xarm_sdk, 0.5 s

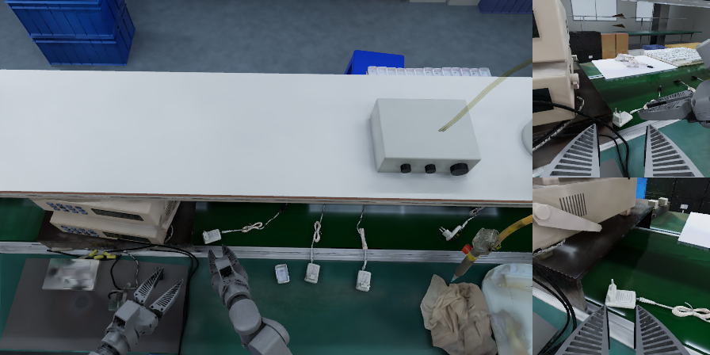R 411 214 83, 73 37 -57, 46 -89 1, 34. L 307 337 151, 83 -40 -38, -43 -90 0, 61. Camera 67 43 1278, 46 2 -89, 3 -100 0
right.set_servo_cartesian([411.3, 213.7, 83.0, 179.5, -55.1, 27.5])
right.set_gripper_position(239)
left.set_servo_cartesian([307.4, 336.5, 150.5, 179.3, -67.9, -24.9])
left.set_gripper_position(430)

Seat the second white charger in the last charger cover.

right.set_servo_cartesian([415.4, 228.3, 81.6, 179.7, -55.1, 28.2])
right.set_gripper_position(243)
left.set_servo_cartesian([307.5, 336.5, 150.6, 179.3, -67.9, -24.9])
left.set_gripper_position(443)
